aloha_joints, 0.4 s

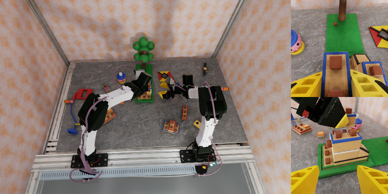R joints 3 112 56 16 -68 -38, 401 -128 92, 23 94 -25, 97 -24 -1, 56. L joints -39 117 87 -18 -29 -29, 443 5 116, 76 -5 -65, -5 -100 1, 31. Camera -175 4 956, 52 -3 -85, -5 -100 0
[-0.688, 2.040, 1.517, -0.307, -0.501, -0.498, 0.33, 0.052, 1.962, 0.982, 0.274, -1.185, -0.666, 0.60]

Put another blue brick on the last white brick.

[-0.700, 2.023, 1.480, -0.308, -0.548, -0.521, 0.00, 0.052, 1.962, 0.982, 0.274, -1.185, -0.666, 0.60]
